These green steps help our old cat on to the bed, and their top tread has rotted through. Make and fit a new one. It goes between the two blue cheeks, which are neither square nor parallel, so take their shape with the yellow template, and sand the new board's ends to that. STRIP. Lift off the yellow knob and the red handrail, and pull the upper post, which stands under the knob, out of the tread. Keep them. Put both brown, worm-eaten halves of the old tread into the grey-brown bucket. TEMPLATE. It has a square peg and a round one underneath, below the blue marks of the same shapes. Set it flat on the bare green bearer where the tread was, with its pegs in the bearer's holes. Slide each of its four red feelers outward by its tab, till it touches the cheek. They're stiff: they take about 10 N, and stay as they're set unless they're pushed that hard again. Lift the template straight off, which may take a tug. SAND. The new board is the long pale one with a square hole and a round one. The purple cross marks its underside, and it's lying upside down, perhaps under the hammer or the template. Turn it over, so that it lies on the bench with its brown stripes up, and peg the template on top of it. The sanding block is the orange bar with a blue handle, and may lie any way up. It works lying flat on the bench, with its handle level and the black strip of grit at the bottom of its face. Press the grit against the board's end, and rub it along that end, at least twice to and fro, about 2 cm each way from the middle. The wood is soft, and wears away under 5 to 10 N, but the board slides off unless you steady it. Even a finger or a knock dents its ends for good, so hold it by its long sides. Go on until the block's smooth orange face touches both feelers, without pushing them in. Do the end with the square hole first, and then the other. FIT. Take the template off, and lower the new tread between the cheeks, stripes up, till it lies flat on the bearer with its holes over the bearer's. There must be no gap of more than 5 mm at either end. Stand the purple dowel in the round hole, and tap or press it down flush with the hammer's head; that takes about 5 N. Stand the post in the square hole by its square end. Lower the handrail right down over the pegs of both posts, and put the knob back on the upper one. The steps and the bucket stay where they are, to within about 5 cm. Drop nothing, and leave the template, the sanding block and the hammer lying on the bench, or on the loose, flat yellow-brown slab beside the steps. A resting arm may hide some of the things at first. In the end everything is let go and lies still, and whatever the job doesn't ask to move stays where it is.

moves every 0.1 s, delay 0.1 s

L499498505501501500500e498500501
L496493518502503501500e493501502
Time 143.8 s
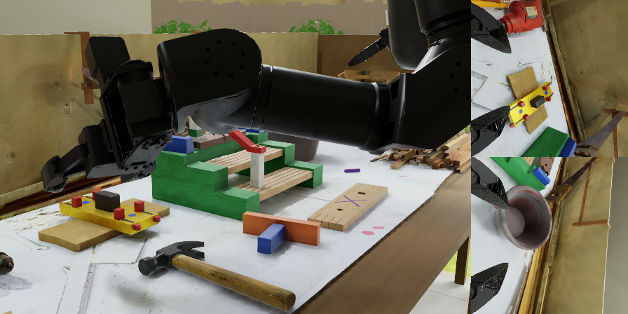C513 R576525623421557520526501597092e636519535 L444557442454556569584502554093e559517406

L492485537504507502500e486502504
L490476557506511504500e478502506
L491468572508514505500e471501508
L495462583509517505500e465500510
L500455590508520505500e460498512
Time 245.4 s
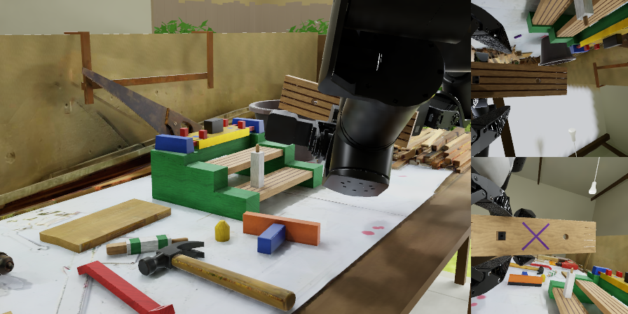C513 R562540502423493436482598511070e659481579 L549537507510491599518402490092e541491372

L501498508
L501499506
L502500508
L502499508
L501500507
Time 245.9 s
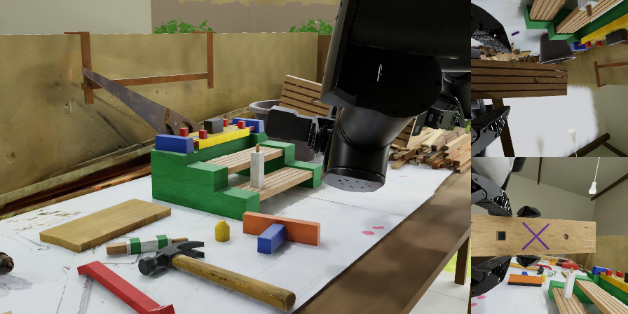C513 R562540502423493436482598511070e659481579 L550536511510491599518402489092e542495375

L501500507
L501500507
L501500505
L501501503
hold
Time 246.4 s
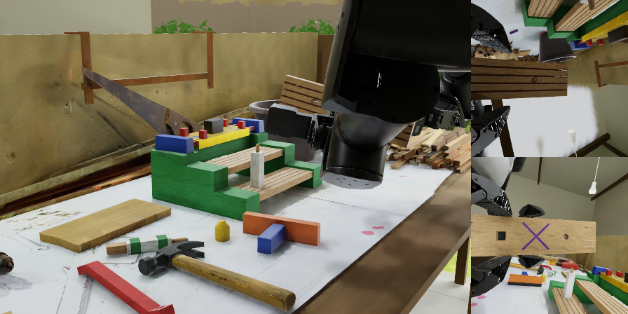C513 R562540502423493436482598511070e659481579 L550536515510491599518402489092e542497376

hold
hold
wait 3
L500500500499500500463
L500500500499500500463
L500498500500500500468
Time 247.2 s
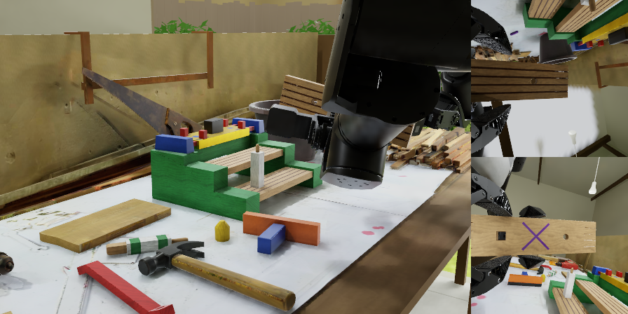C513 R562540502423493436482598511070e659481579 L550536515510492599518402490080e543497376

L500500499500500500483
L500500499500500500486
L500500500500500500486
L500500500500500500486
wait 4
R500500500499500500523
R500500500499500500523
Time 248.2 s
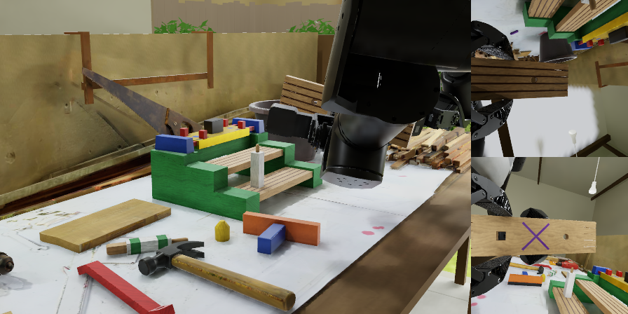C513 R563539502423493436482598511071e659481579 L551536515510491599518402490070e542497376

R500501500500501500519
R500502500500501500509
R501502499
hold
hold
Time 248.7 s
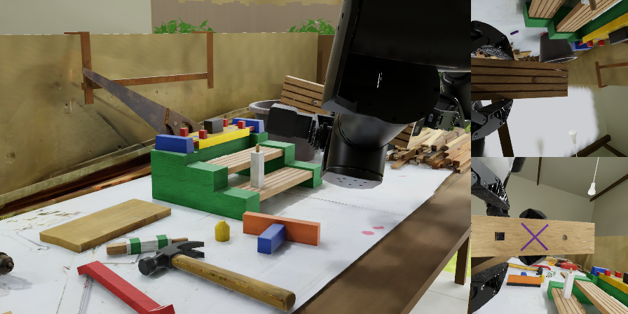C513 R562539502423493437482598511092e659481579 L551536515510491599518402490070e543497376

hold
R501500501
R503501502
R504501503
R504501504
R504501505
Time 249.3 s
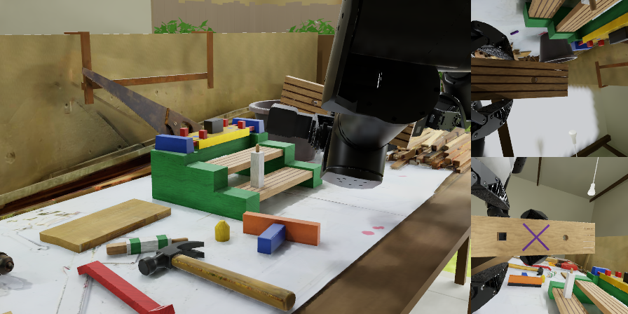C513 R563539502423492437482598510092e660481579 L551536515510491599518402490070e543497376

R503501503
R503501503
R504501504
R504501504
R504501504
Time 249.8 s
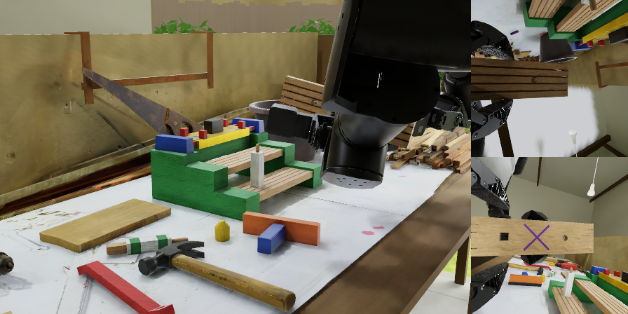C513 R565540504423492437482598510092e660480579 L551536515510491599518402490070e543497376

R504501504
R503501503
R502501502
hold
hold
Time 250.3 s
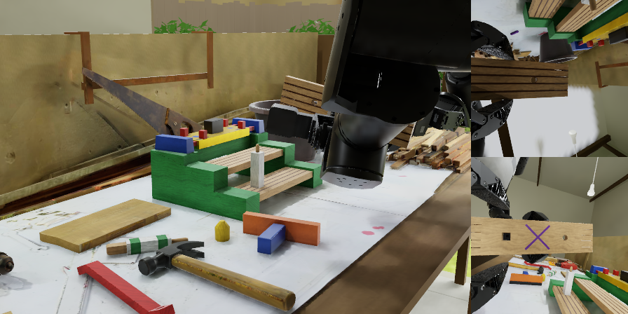C513 R566540505423492437482598510092e661478580 L551536515510491599518402490070e543497376

hold
R497494523e502486507
R491476562e505462516
R487467573e505456517
R490478542503500502500e503474509
R497492508
R499498498
